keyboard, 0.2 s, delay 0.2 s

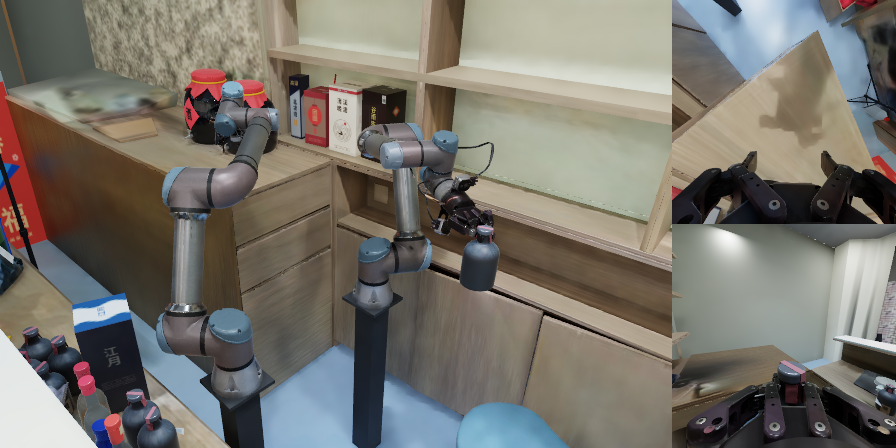R 393 643 1185, 33 22 -92, -94 0 -34, 29. L -401 666 1953, -13 87 47, -98 -2 -22, 88. Camera 1119, 0 46 89, 100 0 0

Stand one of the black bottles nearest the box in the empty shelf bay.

R> d33 r7 w47 q8 x29
